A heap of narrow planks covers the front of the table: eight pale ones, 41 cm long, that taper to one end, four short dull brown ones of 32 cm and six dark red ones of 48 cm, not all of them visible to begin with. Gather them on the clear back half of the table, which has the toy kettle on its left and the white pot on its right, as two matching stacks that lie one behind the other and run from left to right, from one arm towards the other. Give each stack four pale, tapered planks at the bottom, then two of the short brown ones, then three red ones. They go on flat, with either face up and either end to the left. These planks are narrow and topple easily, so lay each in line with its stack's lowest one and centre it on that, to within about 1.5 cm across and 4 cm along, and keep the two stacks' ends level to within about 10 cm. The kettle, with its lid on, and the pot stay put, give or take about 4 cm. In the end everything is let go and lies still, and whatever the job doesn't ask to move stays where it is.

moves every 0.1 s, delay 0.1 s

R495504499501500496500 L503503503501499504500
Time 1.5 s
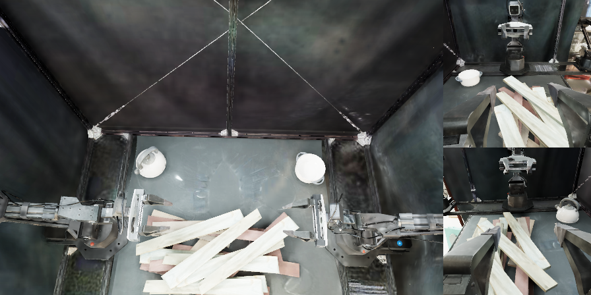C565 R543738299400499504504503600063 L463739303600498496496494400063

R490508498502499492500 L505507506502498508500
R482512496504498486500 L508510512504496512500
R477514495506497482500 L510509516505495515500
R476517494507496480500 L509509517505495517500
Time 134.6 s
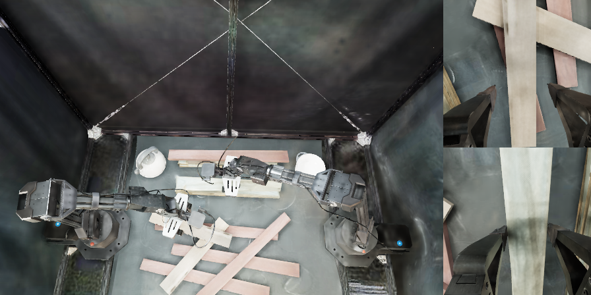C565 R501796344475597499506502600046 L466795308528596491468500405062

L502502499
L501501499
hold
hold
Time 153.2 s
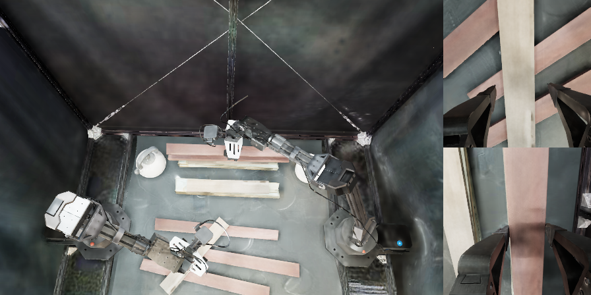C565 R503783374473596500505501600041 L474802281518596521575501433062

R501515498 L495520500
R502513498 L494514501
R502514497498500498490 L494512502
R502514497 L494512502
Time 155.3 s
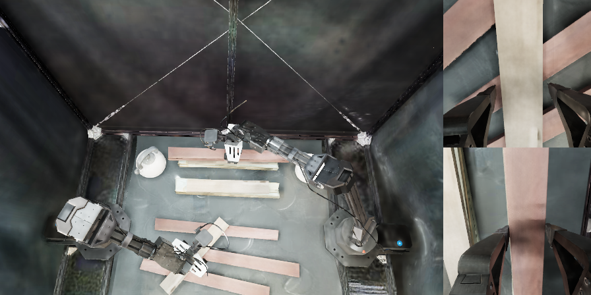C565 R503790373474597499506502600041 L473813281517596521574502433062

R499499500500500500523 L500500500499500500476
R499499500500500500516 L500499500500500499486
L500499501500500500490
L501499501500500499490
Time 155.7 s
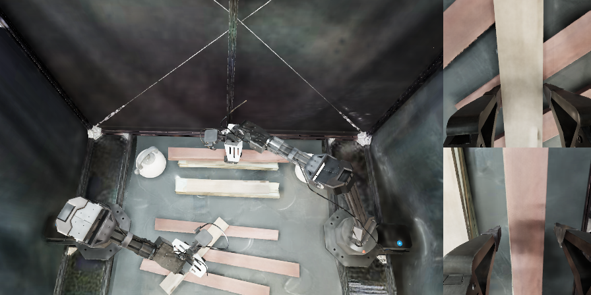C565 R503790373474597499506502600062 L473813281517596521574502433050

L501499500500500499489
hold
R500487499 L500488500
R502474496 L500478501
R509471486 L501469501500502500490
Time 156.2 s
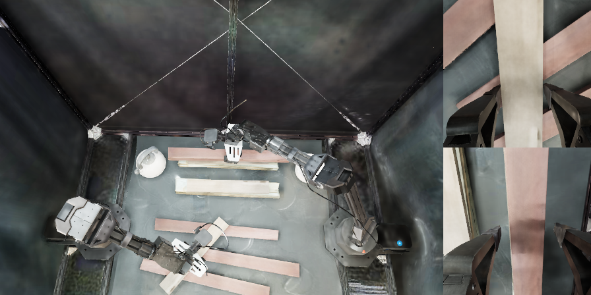C565 R504789373475597498505503600062 L472812282516596521574502433050

R515470476 L503464502499504499490
R519473467501501501500 L505461502498505498490
R514481473 L506470502498503498490
R516487472 L505474510499504497490
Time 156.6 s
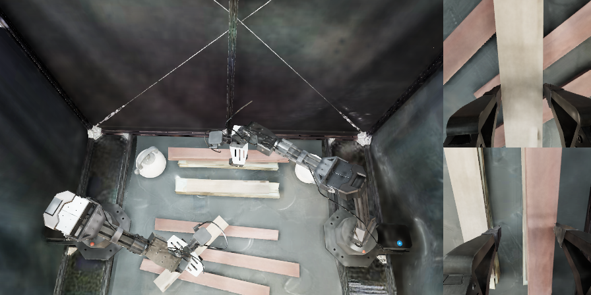C565 R508781366474597499506503600062 L471802282516597521570504429050

R520491469501502500500 L503476517499507498490
R523491464 L501474522499509498490
R517492471 L499482519499506499490
R518495471 L497488522499506499490
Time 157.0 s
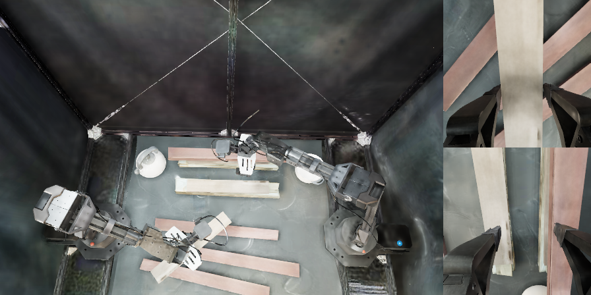C565 R514778356475597500508503600062 L471795288519596518562502422050

R521496469500502500500 L495492525499508499490
R523496464 L495493531499509499490
R518498471 L497495524499506499490
R518499471501501500500 L499497524499506499490
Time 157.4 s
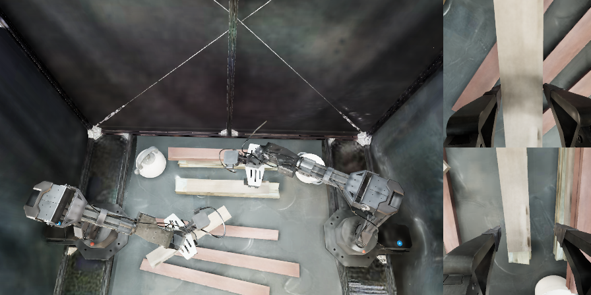C565 R521777346474597500509503600062 L469792296521597516553502415050

R521500469 L501498526499508499490
R523499464 L502498531499509498490
R519500472 L503498524499506498490
R518502471500501500500 L507498523500506499490
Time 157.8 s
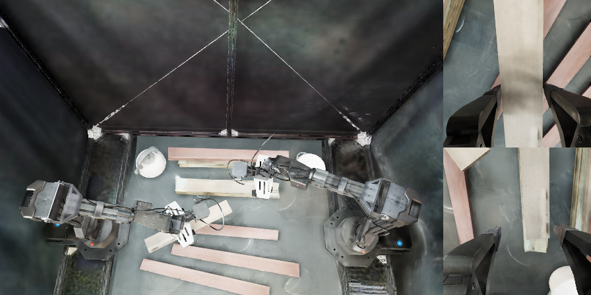C565 R527776335474596501510502599062 L468792305522597513543502410050

R519504467 L511498525500508499490
R520504462500501499500 L514497530499509499490
R516504470 L514498524499506498490
R513506470500501499500 L519497522499506498490
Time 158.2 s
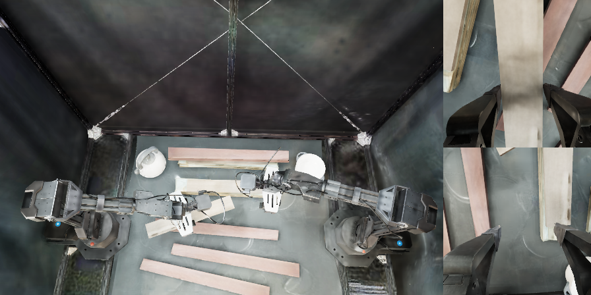C565 R533775324473596501512502599062 L469792314523597510532502405050

R511509466 L523498522499508498490
R511511460 L526497526499509498490
R509510469 L521497521499505498490
R503512470500500499500 L523497520499506499490
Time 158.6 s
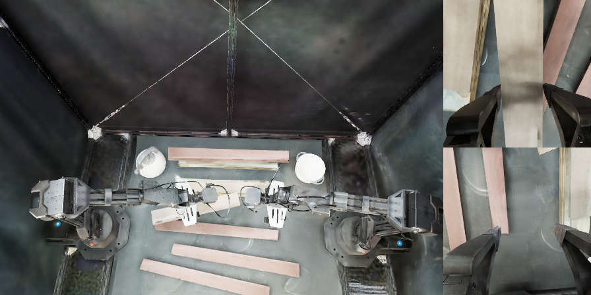C565 R536777312473596501513502599062 L475793321524597507521502402050

R499515468500502499500 L527497520499508499490
R496518462 L530497523499509498490
R498516470 L524497519499506498490
R493520474501500497500 L524497518499506498490
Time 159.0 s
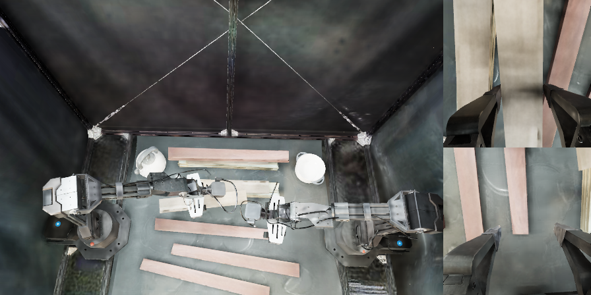C565 R534779301472596501515503599062 L481793327525597503509501400050

R487523475501502497500 L527497519500508498490
R482524469 L531496523500509498490
R485517476 L525496519499506498490
R481517479 L525496519499502498490
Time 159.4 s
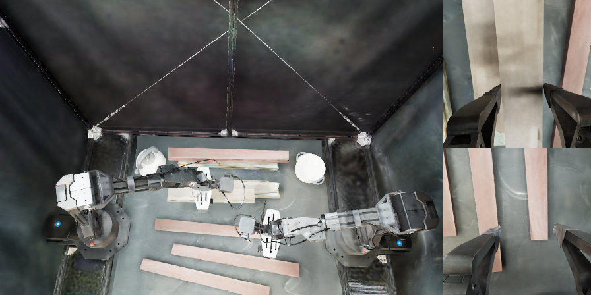C565 R530785291474597502517503598062 L488793333525597501498501400050

R476519480501501500500 L528496520
R473521478 L529496522
R479518481 L524496519
R481515484501500499500 L519497515
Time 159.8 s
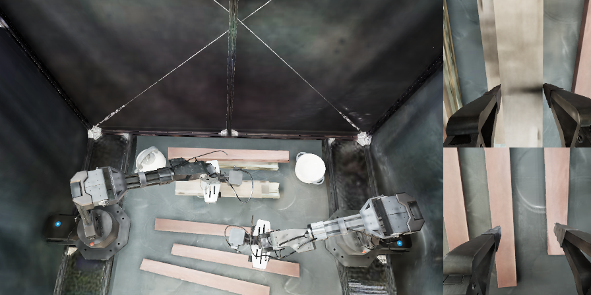C565 R522790284474597502518503598062 L495794339524597500496501400050

R483514487 L516498512
R485513488 L514498509
R487511489 L513497508
R489510492 L511496507
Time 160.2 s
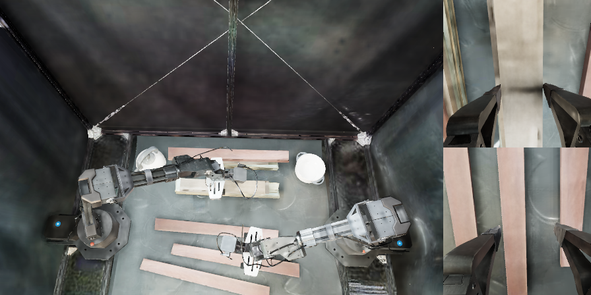C565 R517794280475597503519502598062 L499795342524597500496500400050

R491508493 L510495507
R493507494 L510495507
R493507494 L510495507
R493507494 L509495507
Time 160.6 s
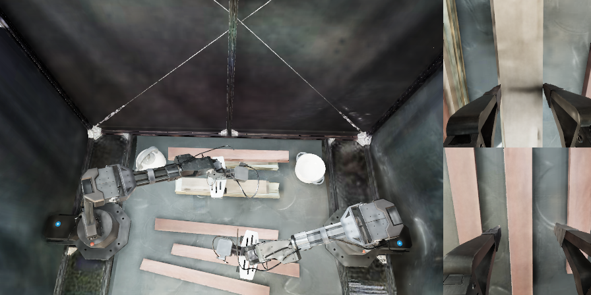C565 R513796278475597503519502598062 L500796343524597500496500400050

R493506495 L509495507
R495505496 L509495506
R498504498 L508495505
R499503498 L507494504
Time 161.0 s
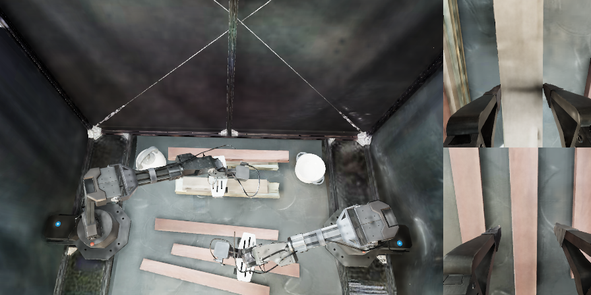C565 R512797277475597503519502598062 L501796343524597499496500400050

R500503499 L507494503
R500503499 L507494503
R500502499 L507494503
R500503499 L505495503
R500502499 L502498503
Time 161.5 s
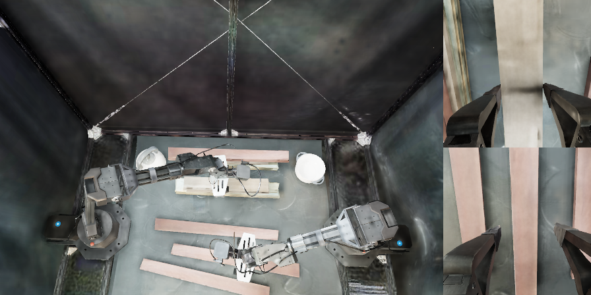C565 R512798276475597503519502598062 L502795344525597499497500400050

L501499501
hold
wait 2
R499511501500501501500 L502506500
R499522503 L503511501
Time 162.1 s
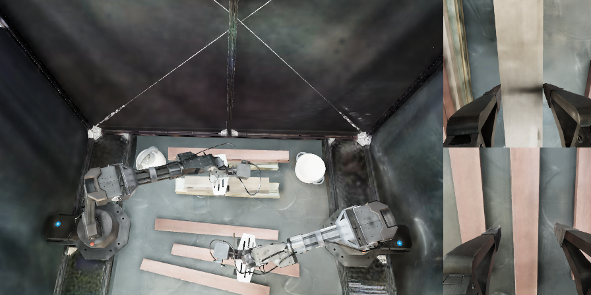C565 R511798276475597503519502598062 L503795344526597499497500400050

R501523503 L503511500
R503522503 L501510500
R503520503 L500510499
R504519503 L499510499
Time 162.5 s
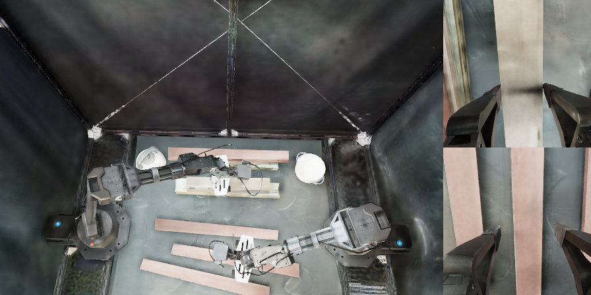C565 R510805276473596503519502598062 L504798345527596500497501400050

R505516504 L498510499
R505514504 L497509498
R505512504 L496509498
R504511503 L495510498
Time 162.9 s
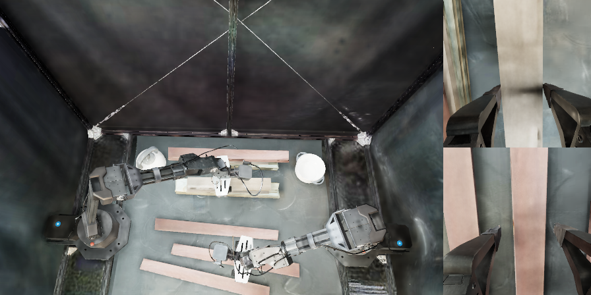C565 R510809276473596503519502598062 L505800345528596500497501400050

R505511504 L495510498
R505511503 L495509498
R505508503 L495507498
R505505504 L494507497
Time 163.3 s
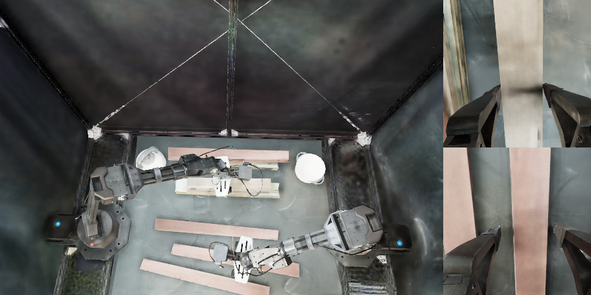C565 R510812276473596503519502598062 L505801345528596500497501400050

R504504504 L494506498
R505504504 L495505498
R505503503 L495505498
R504502503 L496504498
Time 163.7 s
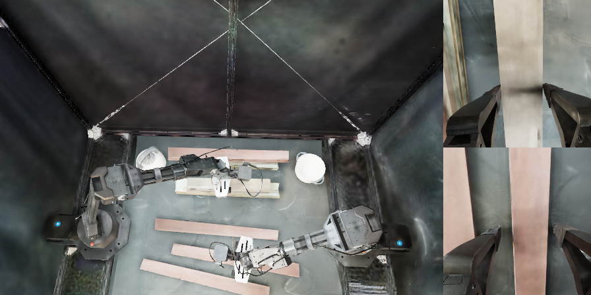C565 R511813276474596503519502598062 L504802345527596500497501400050

R502501502 L498502499
R501500502
hold
hold
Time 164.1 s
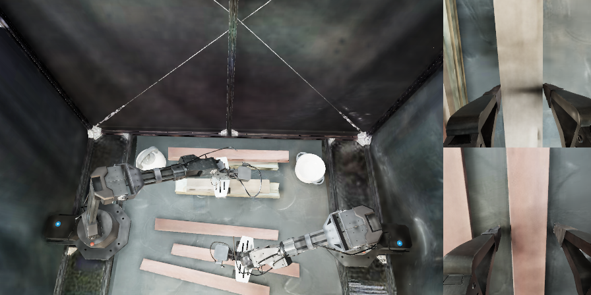C565 R511813276474597503519502598062 L504802345527596500497501400050

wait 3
R500499500499501500466 L499500499500501500515
R499499500500500500466 L499500500500500500515
R499499500500500500479 L500500500500501500511
R499499499500500500488
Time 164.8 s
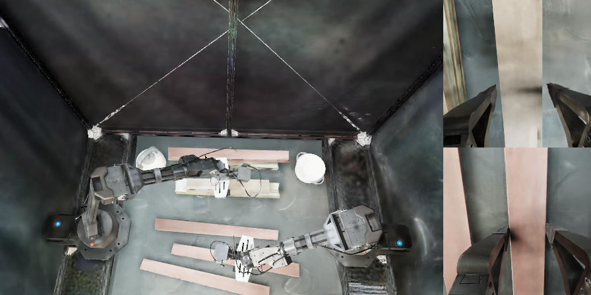C565 R511813277475597503520502598042 L503803344526597499496500400062

R500500499500500500488
R499500499500500500488
hold
R499486499
R499474499
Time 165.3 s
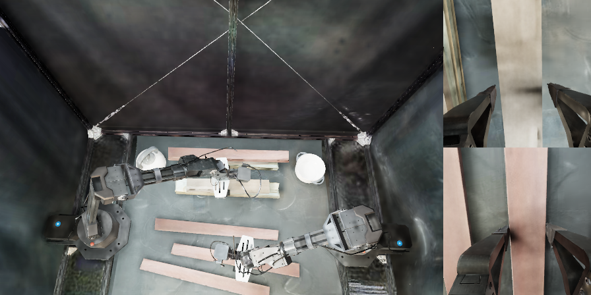C565 R512813277475597504520501598042 L503803344526597499496500400062

R499452502499499501490 L499486501
R500437505499497502490 L498473501
R508438520499497502490 L482459501
R516446534500497502490 L466448501501500497500
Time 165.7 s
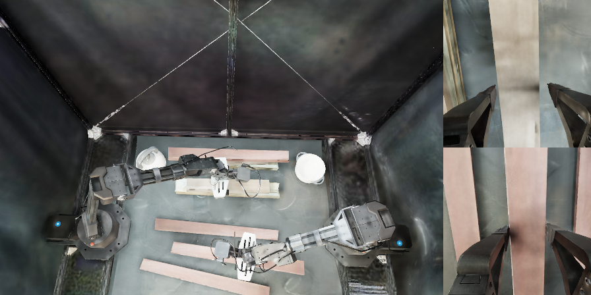C565 R513799278477597503518501598042 L501800344524597498495499400062

R519465540500498502490 L458457501
R522483540500498501490 L457471501
R522493536 L459480499
R516497525 L470485498
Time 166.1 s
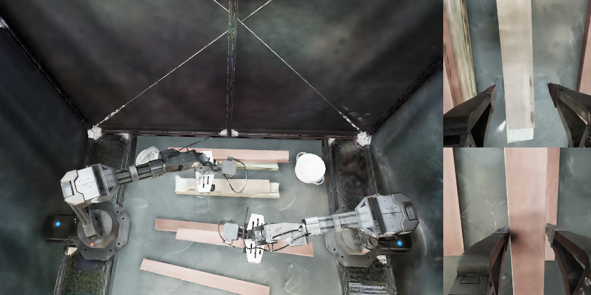C565 R521787293475597502515502599042 L487786345526597499495500400062

R511498526500498500490 L470487497500501500500
R510500531500497500490 L466488495
R510500538 L461486494
R507500530499500501490 L470490496
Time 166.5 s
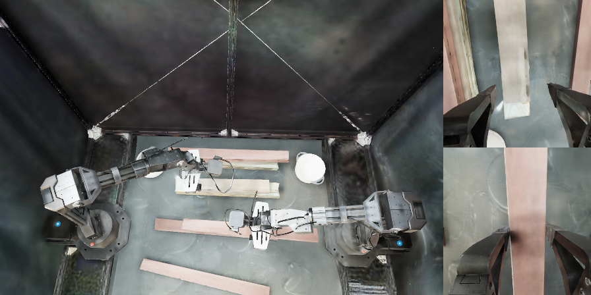C565 R525787303475597501512502599042 L475781343526596499494500400062

R500500530499499501490 L472491489
R495501532500497500490 L471491481500501500500
R492500539 L468490475
R492501530 L477494481
